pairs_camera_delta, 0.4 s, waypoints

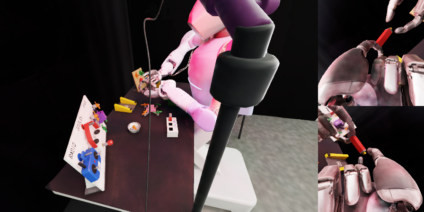R -114 -202 1014, -62 27 -74, 33 -76 -56, 30, tips -52 -69 199, -48 -107 199, -28 -75 101, -8 -76 93, 11 -84 84. L -121 -160 951, -62 -71 34, -48 68 55, 15, tips -44 83 192, -44 106 191, -28 79 96, -7 80 91, 13 87 82. Camera 597, 0 -83 -55

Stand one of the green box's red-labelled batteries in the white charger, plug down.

R: position x=+34 y=+2 z=+10 rotation rx=+9.5 ry=-8.7 rz=+1.2 grip=+2 thumb thumb_x=+0 thumb_y=+0 thumb_z=+0 index index_x=+0 index_y=+1 index_z=+0 middle middle_x=+0 middle_y=+0 middle_z=+0 | L: position x=+20 y=+23 z=-25 rotation rx=-19.7 ry=-0.3 rz=+16.2 grip=-9 thumb thumb_x=+0 thumb_y=+0 thumb_z=+0 index index_x=+0 index_y=+0 index_z=+0
